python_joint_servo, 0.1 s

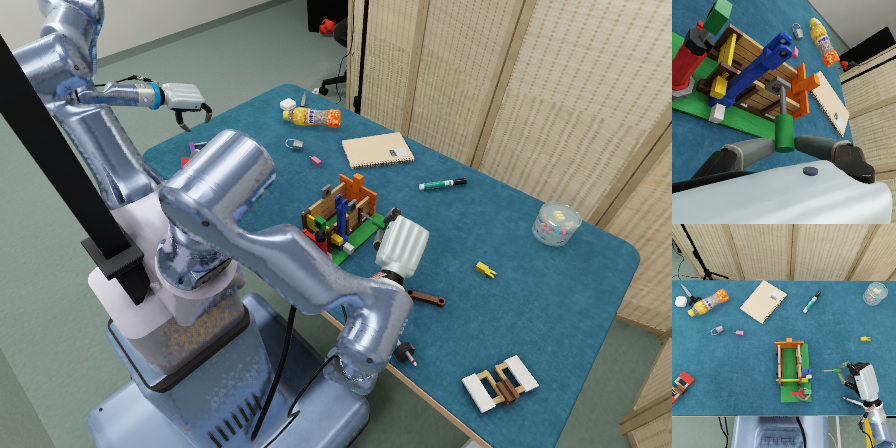R joints 16 -102 1 -55 -95 101 22, 345 -213 171, 42 79 -45, 72 1 70, 15, tips -6 77 132, -4 117 138, -12 86 85, -30 85 81, -49 91 78. L joints -37 -62 39 -83 67 83 3, 322 484 127, 11 6 -99, 98 -18 10, 50, tips -8 60 136, -7 130 144, 5 86 86, 23 87 81, 41 93 79. Camera -130 -521 780, 49 47 -73, 68 -73 0
right.servo_j([0.284, -1.786, 0.016, -0.965, -1.667, 1.770, 0.382])
right.gripper.move(0.015)
right.move_thumb(-0.006, 0.077, 0.132)
right.move_index(-0.004, 0.117, 0.138)
right.move_middle(-0.012, 0.086, 0.085)
right.move_ring(-0.030, 0.085, 0.081)
right.move_little(-0.049, 0.091, 0.078)
left.servo_j([-0.650, -1.085, 0.672, -1.446, 1.163, 1.452, 0.045])
left.gripper.move(0.050)
left.move_thumb(-0.008, 0.060, 0.136)
left.move_index(-0.007, 0.130, 0.144)
left.move_middle(0.005, 0.086, 0.086)
left.move_ring(0.023, 0.087, 0.081)
left.move_little(0.041, 0.093, 0.079)

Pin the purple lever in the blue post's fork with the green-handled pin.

right.gripper.move(0.000)
right.move_index(-0.004, 0.116, 0.138)
left.servo_j([-0.608, -1.106, 0.612, -1.563, 1.039, 1.470, 0.089])
left.gripper.move(0.067)
left.move_thumb(-0.008, 0.056, 0.136)
left.move_index(-0.007, 0.134, 0.144)
